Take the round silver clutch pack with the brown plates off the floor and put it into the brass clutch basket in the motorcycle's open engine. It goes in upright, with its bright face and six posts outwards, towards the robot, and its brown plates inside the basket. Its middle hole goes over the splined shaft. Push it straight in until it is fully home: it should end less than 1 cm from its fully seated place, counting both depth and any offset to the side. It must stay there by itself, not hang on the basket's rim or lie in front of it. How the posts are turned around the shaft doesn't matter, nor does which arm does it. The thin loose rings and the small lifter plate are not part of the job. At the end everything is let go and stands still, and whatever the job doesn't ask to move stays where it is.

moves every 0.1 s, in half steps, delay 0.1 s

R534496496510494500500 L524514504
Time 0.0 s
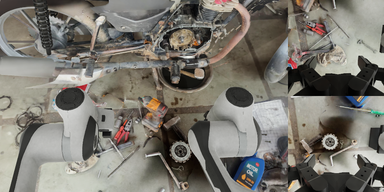C562 R565712314502600498504498400085e567624198 L458706313501600502501502400085e460625192

R569490494521486502500 L549526509
R603486487529482500500 L596554519500500500493
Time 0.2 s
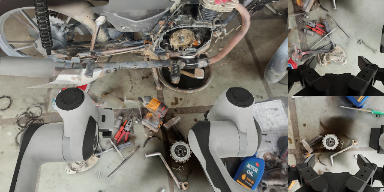C562 R567711315502600501507501400085e567624196 L459706313501600503501503400085e460625192

R621488475533478501500 L636582524497498501493
R622488469536478500500 L658606527494498501489
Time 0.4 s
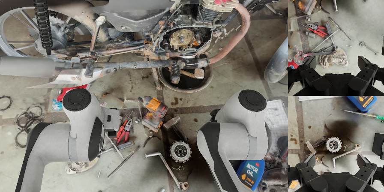C562 R579709315500599510513510401085e568628191 L470710315501600505501505400078e460623195

R616490468538476501500 L667618528493498500495
R611492469537476499500 L663620531491496499491
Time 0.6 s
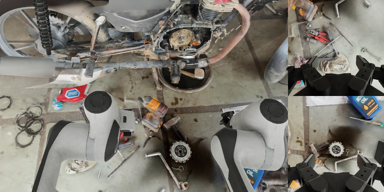C562 R586708314499599517517517403085e568630186 L479716317500600505500505400074e461622199

R607492471537476499500 L660620531491496499495
R604494474537476499500 L657620532491496499491
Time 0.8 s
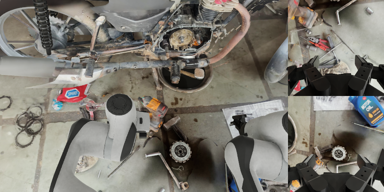C562 R595706313497597526522526406085e568634181 L490724318499600505500505400069e462619207

R605494477536476500500 L661618534492496497495
R605494477534476499500 L663620538491496496491
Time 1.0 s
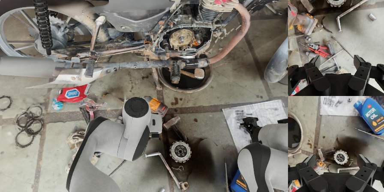C562 R603705312495594535527535410085e568638177 L501732320499600505501505400065e464617217

R604494479534478499500 L661622537491496496495
R603492480534478499500 L656628538491496499494
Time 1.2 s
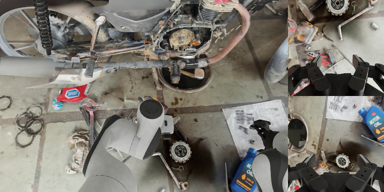C562 R612705310492590543532543415085e570641174 L513740322500600504501504400060e467617229

R604486481534478499500 L653634538491496499500
R572488486524482497500 L651644537491496499500
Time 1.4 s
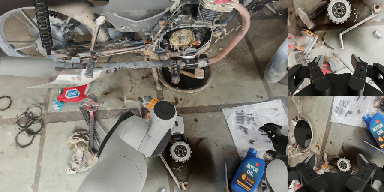C562 R620704309490586550535550421085e571643172 L523748324499600504502504400059e470618242

R538490494514488497500 L648650535491498499500
R508494503505492496500 L639660534491498499500
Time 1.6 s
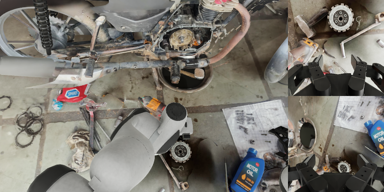C562 R626703307488583554537554425085e573645170 L536759327500600503502503400058e474623259

R493496507502494497500 L630668533493498500500
R493498507502496497500 L602664531496496499500
